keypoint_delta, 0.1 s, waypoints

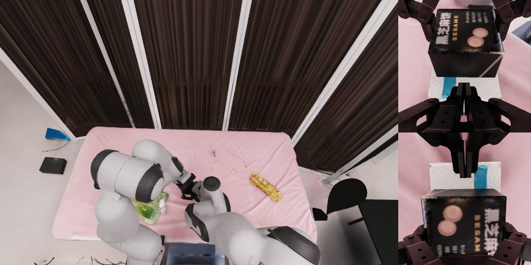R 57 1147 322, 0 100 -1, 65 1 76, 72. L 0 1166 373, 57 66 -48, -65 0 -76, 1. Camera 1232, 1 82 57, 100 -1 0

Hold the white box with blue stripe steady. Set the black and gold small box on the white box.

R501502500491499491508500510 L501502499501504505495504499
